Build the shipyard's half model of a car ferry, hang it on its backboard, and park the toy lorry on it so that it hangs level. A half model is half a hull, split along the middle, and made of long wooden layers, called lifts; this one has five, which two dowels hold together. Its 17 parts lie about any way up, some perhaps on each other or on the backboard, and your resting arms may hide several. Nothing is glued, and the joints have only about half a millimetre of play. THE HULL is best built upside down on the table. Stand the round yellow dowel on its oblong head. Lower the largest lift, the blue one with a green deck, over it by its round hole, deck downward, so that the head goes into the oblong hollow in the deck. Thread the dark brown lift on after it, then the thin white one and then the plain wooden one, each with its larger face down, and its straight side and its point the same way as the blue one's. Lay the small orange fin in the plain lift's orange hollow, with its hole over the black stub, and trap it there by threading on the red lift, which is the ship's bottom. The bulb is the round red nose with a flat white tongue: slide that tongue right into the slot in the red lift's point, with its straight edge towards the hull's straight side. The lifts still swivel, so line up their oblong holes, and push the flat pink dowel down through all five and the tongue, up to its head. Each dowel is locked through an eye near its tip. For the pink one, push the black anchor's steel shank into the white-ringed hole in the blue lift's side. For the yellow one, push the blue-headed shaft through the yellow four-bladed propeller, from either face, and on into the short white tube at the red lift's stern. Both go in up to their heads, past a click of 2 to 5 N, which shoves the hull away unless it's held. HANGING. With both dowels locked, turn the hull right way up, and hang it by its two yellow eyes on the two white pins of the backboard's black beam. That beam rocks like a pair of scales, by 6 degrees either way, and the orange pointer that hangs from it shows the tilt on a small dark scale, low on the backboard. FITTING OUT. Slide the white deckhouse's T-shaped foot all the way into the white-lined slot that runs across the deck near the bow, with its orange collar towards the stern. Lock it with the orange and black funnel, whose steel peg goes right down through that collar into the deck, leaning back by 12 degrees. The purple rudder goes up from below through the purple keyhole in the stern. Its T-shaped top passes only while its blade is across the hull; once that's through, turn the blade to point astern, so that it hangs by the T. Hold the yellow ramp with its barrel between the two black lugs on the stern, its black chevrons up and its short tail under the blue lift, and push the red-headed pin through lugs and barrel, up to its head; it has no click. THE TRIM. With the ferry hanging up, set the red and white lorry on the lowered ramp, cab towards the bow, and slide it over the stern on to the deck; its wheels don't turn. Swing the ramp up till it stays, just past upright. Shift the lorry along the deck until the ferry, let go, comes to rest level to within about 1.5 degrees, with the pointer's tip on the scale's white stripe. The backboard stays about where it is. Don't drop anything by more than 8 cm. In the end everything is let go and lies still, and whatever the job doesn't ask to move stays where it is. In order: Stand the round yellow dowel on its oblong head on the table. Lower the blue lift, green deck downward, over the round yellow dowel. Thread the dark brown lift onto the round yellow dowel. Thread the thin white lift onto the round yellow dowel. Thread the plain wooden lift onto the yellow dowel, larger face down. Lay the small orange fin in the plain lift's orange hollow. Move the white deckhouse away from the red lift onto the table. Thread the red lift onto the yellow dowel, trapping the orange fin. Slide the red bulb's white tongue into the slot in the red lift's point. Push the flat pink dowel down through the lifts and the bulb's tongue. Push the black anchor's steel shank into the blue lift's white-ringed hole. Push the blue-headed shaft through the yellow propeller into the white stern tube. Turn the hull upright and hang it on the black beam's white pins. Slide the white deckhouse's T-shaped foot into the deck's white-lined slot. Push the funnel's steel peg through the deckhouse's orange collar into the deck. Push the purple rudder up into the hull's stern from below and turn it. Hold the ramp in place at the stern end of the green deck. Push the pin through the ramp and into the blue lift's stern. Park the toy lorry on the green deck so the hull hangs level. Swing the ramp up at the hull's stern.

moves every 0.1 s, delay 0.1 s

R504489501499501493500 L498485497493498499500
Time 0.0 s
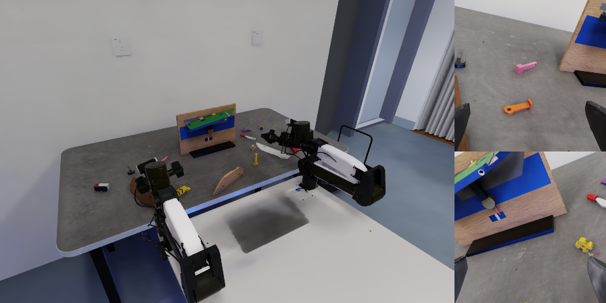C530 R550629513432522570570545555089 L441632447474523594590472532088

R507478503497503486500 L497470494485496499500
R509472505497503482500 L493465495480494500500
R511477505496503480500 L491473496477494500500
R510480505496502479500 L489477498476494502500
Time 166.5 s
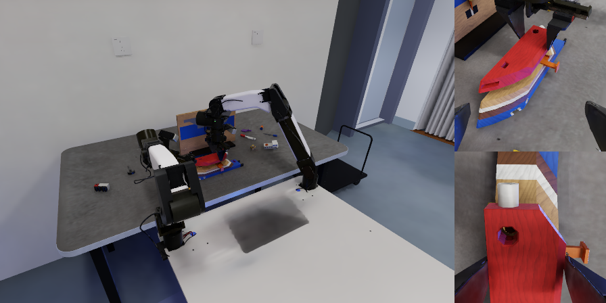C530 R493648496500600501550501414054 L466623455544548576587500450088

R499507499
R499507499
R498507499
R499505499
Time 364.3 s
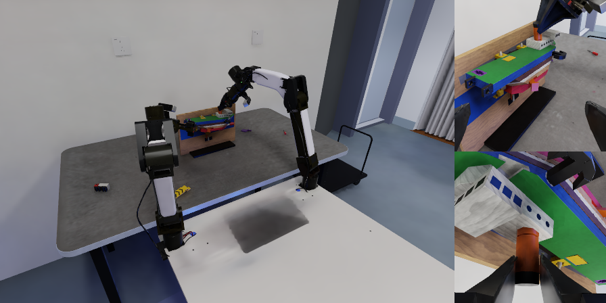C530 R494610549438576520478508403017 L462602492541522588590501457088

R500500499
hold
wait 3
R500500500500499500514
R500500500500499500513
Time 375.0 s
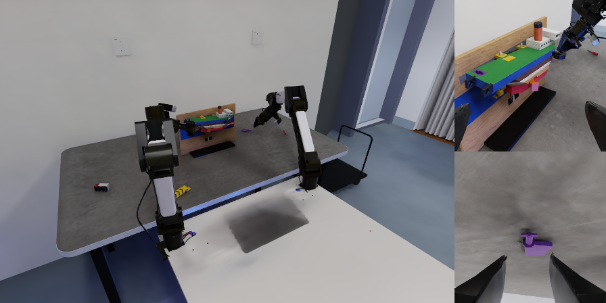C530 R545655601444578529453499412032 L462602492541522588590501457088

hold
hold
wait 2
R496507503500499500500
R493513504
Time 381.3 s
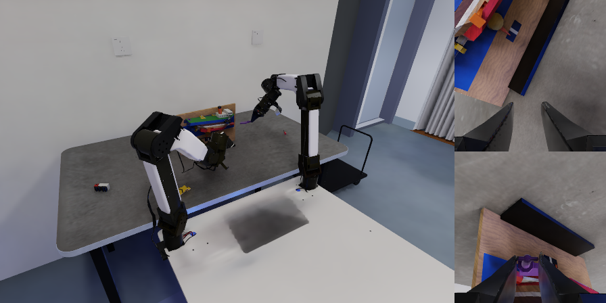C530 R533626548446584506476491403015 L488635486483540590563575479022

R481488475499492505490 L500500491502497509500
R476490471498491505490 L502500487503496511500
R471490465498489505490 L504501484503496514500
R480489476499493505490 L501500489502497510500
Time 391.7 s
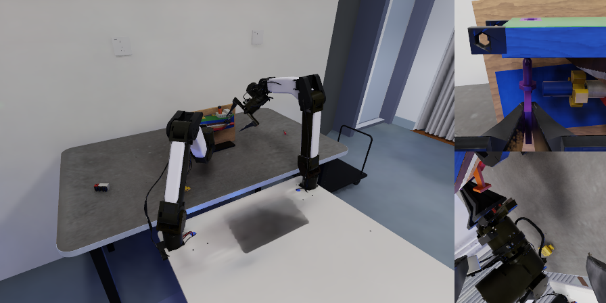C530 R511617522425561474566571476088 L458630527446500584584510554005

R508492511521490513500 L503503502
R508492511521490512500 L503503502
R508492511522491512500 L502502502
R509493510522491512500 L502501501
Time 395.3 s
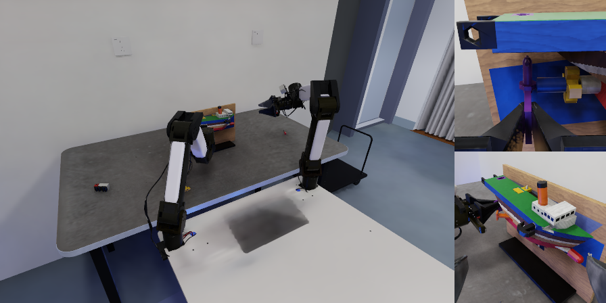C530 R541604538403523509509501600088 L459631528447501585584511553005

hold
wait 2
L499497500
L498495500501501500496
L498493500
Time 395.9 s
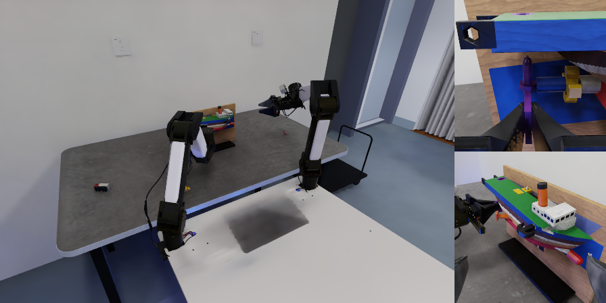C530 R541604538403523509509501600088 L459630528448501585585511552005

L499493500
L499496499
hold
hold
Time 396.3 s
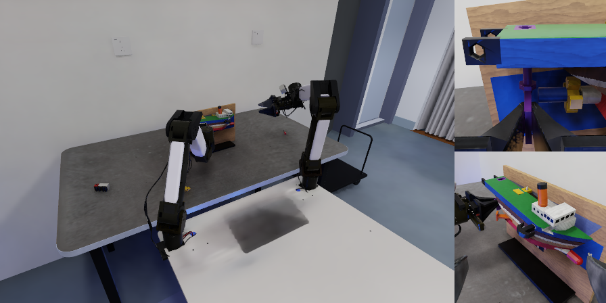C530 R541604538403523509509501600088 L458629528448500585585510552005

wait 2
L499499499501500501496
L499498500
L499497500502499501496
L499498500
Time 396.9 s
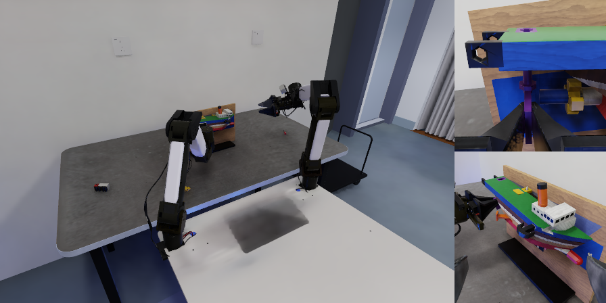C530 R541604538403523509509501600088 L458628528448499585585511552005

L500497500
L500495500
L500494500
L500494500
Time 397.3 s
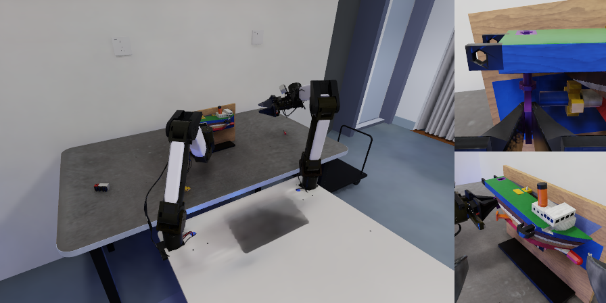C530 R541604538403523509509501600088 L458627528448498585585511552005

L501495500
L501495500
L501496500
L500497500
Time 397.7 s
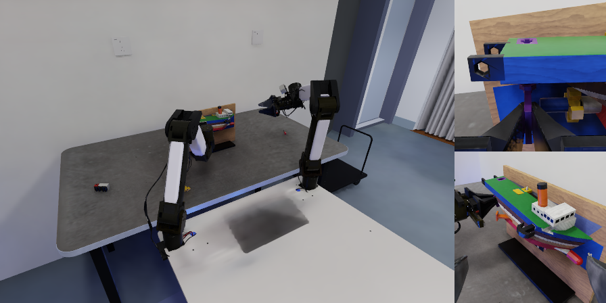C530 R541604538403523509509501600088 L458626528448499585585511552005

hold
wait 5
L500497499501498500506
L501495499501497499500
L501495499501497499500
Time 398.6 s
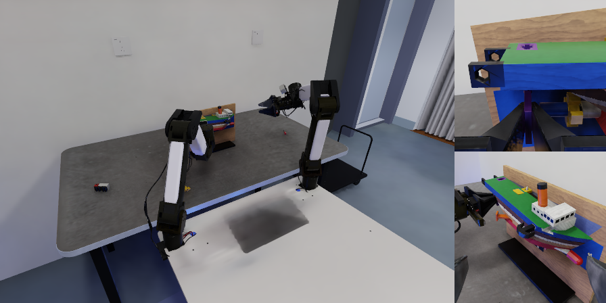C530 R541604538403523509509501600088 L459625528446498584584511553005

L501494499501497499500
L501493499
L500493499
L501493499
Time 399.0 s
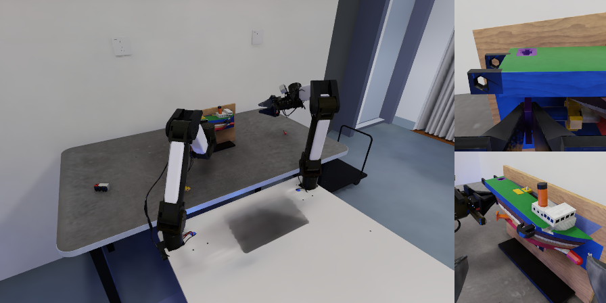C530 R541604538403523509509501600088 L459624528445499583583511555005

L501491499
L501492499
L500492500503499499500
L500493500503499499500
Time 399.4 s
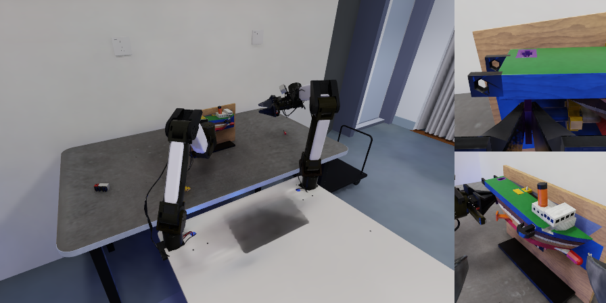C530 R541604538403523509509501600088 L459624528444500583582512555005

L501493500503500499500
L501494500503500499500
L501494500503500499500
L500494500503500499500
L500495500
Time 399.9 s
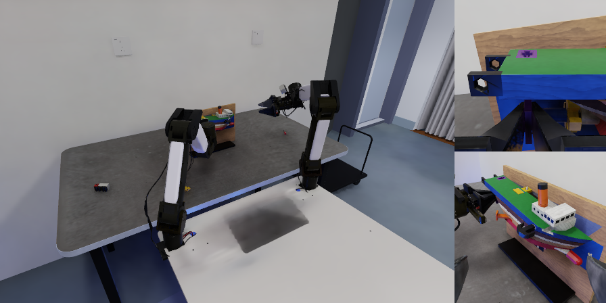C530 R541604538403523509509501600088 L459623528444499583582511556005

L500496499
L500497499
hold
hold
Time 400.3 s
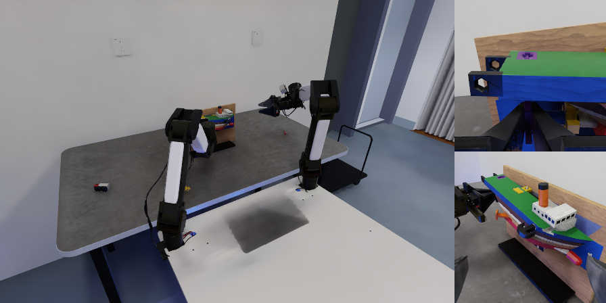C530 R541604538403523509509501600088 L459622528444498583583510555005

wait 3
L500499499
L501498499
L501499501
L500499503
L498499501
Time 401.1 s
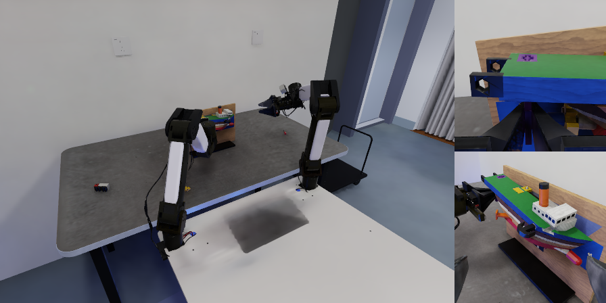C530 R541604538403523509509501600088 L459622527444498583582510556005

L498500500
L499500500
L501501500
L500501500
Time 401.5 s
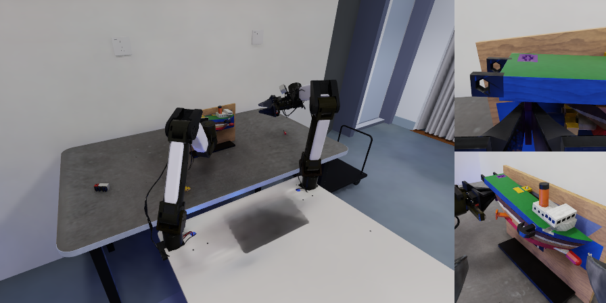C530 R541604538403523509509501600088 L459622527444498583582510556005

L499501501
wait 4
L500502499
L501504498
L501503500
L501503502
L499503501
L497503501
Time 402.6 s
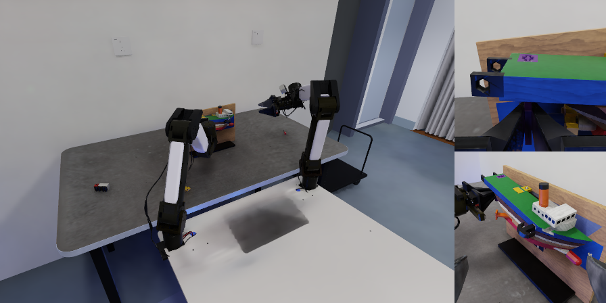C530 R541604538403523509509501600088 L459622527444497583582509556005

L498502500
L500502498
L501500498
L501498498
L501498500
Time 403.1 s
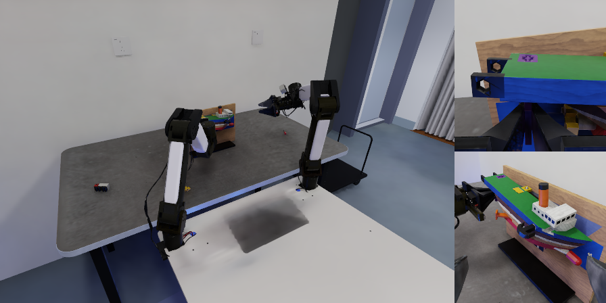C530 R541604538403523509509501600088 L459622527445498583583510555005

L502498501
L500498502
L498498503
L498498501
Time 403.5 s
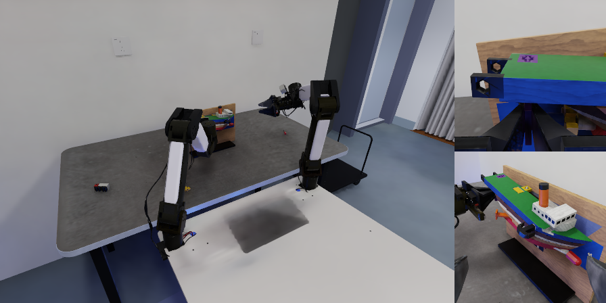C530 R541604538403523509509501600088 L459621527444498583582510556005

L499499499
L501500499
L503500500
L501500501
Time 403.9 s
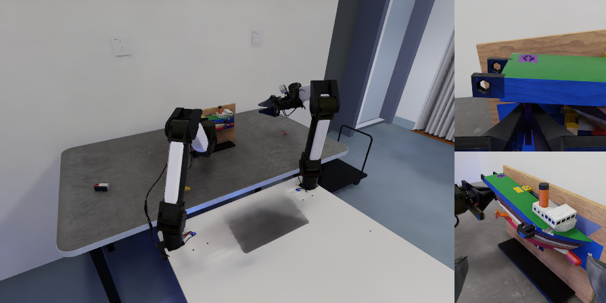C530 R541604538403523509509501600088 L459621527444498583582510556005

L499500501
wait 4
R487499506504497496460
R474497513509494492460
R476500512508495491460
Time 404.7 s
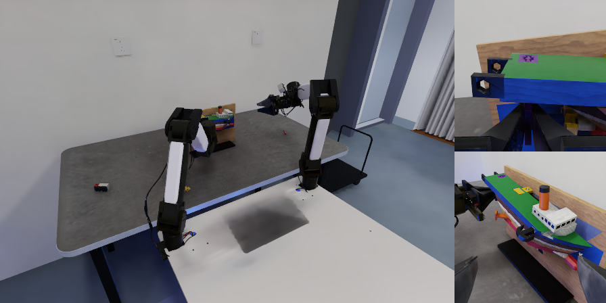C530 R536602541404526505504495600054 L459621527444498583582510556005

R476502511508495491460
R470503511509494490460
R474503509509494492476
R474503508509494492495
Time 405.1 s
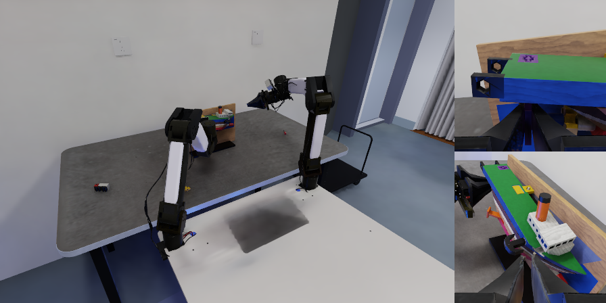C530 R525602544406535501494483598000 L459621527444498583582510556005

R469503508510494491500
R472504505509494492500
R472505503509494492500
R468505503510494491500
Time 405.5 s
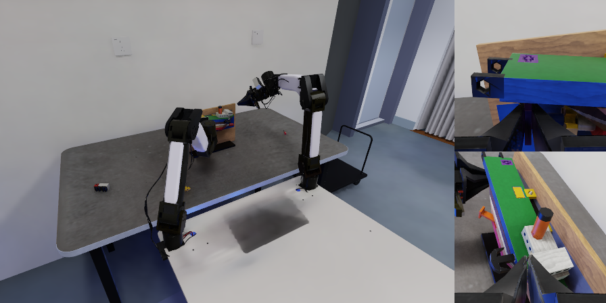C530 R514602547410543498484471594000 L459621527444498583582510556005

R470505501509494492500
R471506500509494493500
R469506499510493493500
R470506497509494493500
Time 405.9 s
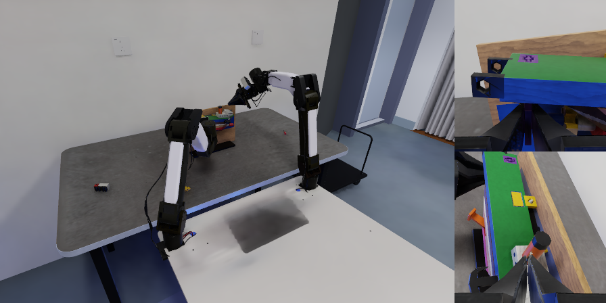C530 R501602546414551495471460587000 L459621527444498583582510556005

R471506495510494493500
R468507494511493493500
R470507494510493494500
R471508492510494494500
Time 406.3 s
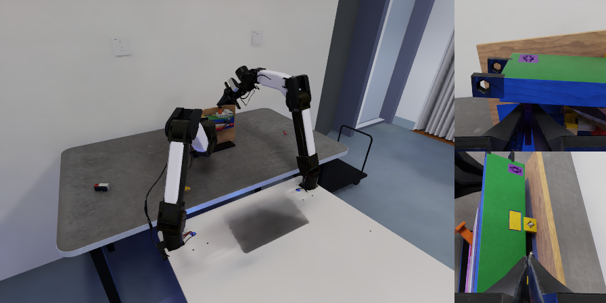C530 R488603543418557494460451577000 L459621527444498583582510556005

R469508489511494494500
R470507489510493494500
R472508488509493495500
R476509488508495495500
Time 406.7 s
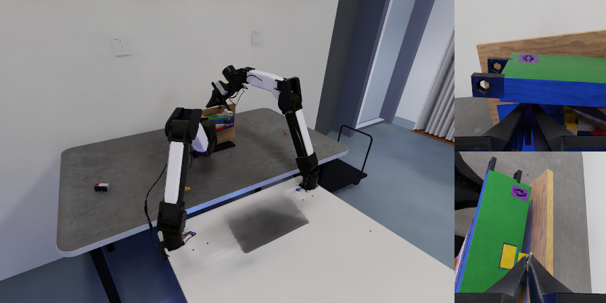C530 R476604539422562494450443566000 L459621527444498583582510556005

R479508489508496495500
R482507491507496496500
R490507495504498497500
R493510497503499497500
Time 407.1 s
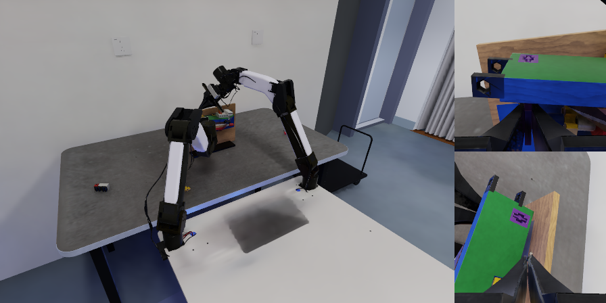C530 R469605534424565495445439557000 L459621527444498583582510556005

R494511498502499498500
R493512497502499498500
R494511498
R494510498502500498500
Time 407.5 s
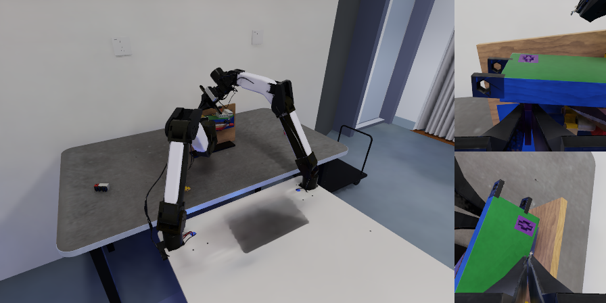C530 R467607533425566496443439555000 L459621527444498583582510556005

R494510499
R494510499502499499500
R496510500
R497507501
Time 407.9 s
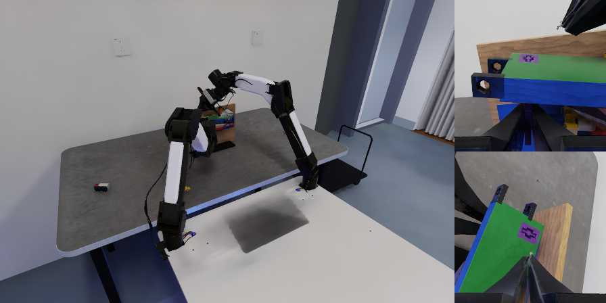C530 R466609532425566496442438553000 L459621527444498583582510556005

R498505501
R499504501
R499504501
R499505501
R499504500
R500503500
